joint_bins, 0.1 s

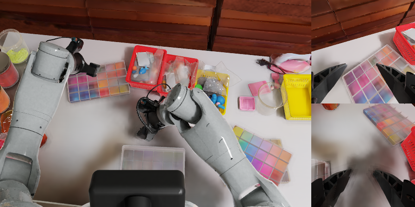R joints -69 -73 55 -93 -24 49 62, 414 12 16, 17 48 -86, 94 -34 0, 62. L joints 54 -66 -67 -70 -8 58 -24, 618 214 65, 56 -17 -81, -40 -92 -8, 78. Camera -64 -26 1059, 47 0 -88, 0 -100 0

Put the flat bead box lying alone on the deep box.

128 128 128 128 128 128 128 203 121 117 128 139 93 127 179 254
